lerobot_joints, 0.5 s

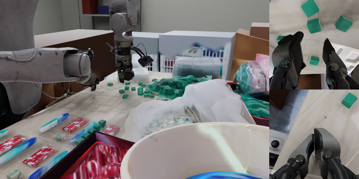R joints -66 -86 21 -77 -81 -36 25, 169 236 30, -17 80 -57, 98 21 0, 0. L joints 156 54 -105 -107 -45 17 -14, 294 306 45, 0 0 -100, -21 -98 0, 26. Camera 627 -610 352, -28 90 -34, 96 30 -1
{"right_j1.pos": -65.7, "right_j2.pos": -85.6, "right_j3.pos": 20.8, "right_j4.pos": -77.4, "right_j5.pos": -80.5, "right_j6.pos": -35.7, "right_j7.pos": 24.7, "right_grip.pos": 0, "left_j1.pos": 155.8, "left_j2.pos": 54.3, "left_j3.pos": -105.2, "left_j4.pos": -106.6, "left_j5.pos": -44.5, "left_j6.pos": 17.1, "left_j7.pos": -13.7, "left_grip.pos": 22}

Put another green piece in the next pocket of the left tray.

{"right_j1.pos": -65.7, "right_j2.pos": -85.6, "right_j3.pos": 20.8, "right_j4.pos": -77.4, "right_j5.pos": -80.5, "right_j6.pos": -35.7, "right_j7.pos": 24.7, "right_grip.pos": 0, "left_j1.pos": 159.7, "left_j2.pos": 52.5, "left_j3.pos": -110.1, "left_j4.pos": -103.1, "left_j5.pos": -54.6, "left_j6.pos": 21.6, "left_j7.pos": -12.6, "left_grip.pos": 21}
